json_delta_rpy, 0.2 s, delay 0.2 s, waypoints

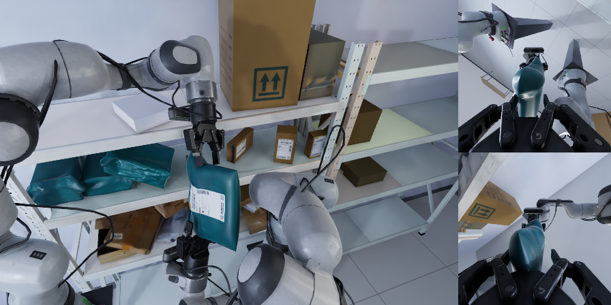R 38 -90 299, 37 -27 89, -42 81 42, 88. L 103 -133 445, -62 10 -78, 41 -81 -43, 63. Camera -445 -17 907, 76 -25 -61, -31 -95 0

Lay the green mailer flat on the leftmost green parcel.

{"right": {"position": {"x": -3.9, "y": 6.7, "z": -15.3}, "rotation": {"roll": -0.6, "pitch": -0.5, "yaw": 0.3}}, "left": {"position": {"x": 1.1, "y": -3.5, "z": 5.8}, "rotation": {"roll": -0.1, "pitch": 0.5, "yaw": 0.7}, "grip": 0.25}}
